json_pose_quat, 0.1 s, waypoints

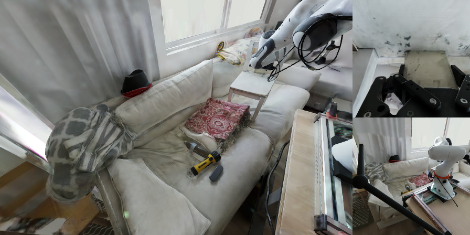R 430 -737 359, -3 -59 -81, 100 -5 0, 85. Camera 322 482 825, 48 -54 -69, -78 -62 -7
{"arm": {"position": [0.430, -0.737, 0.359], "rotation": [0.211, 0.688, 0.657, -0.225], "gripper": 0.085}}

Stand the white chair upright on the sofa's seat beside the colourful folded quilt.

{"arm": {"position": [0.432, -0.733, 0.347], "rotation": [0.211, 0.688, 0.656, -0.226], "gripper": 0.045}}
